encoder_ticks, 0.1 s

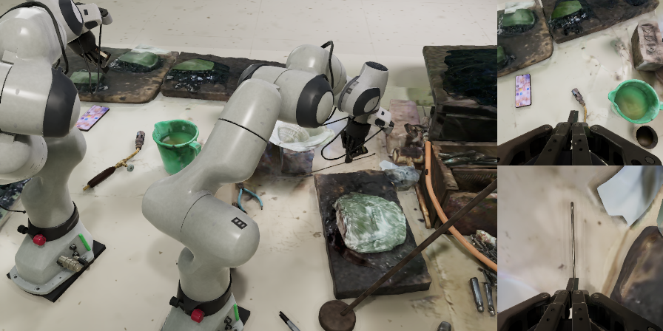R joints -7 51 -6 -77 10 124 23, 713 -360 36, -5 7 -100, -64 -77 -2, 3. L joints 51 -52 -26 -156 -42 126 50, 400 348 358, 47 0 -89, -2 -100 -1, 1. Camera -484 -583 1000, 68 34 -65, 45 -89 0
1970,2630,1978,1171,2163,3455,2310,3,2625,1462,1747,272,1567,3481,2620,1

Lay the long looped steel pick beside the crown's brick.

1975,2667,1971,1201,2152,3472,2314,0,2625,1462,1747,272,1567,3481,2620,0
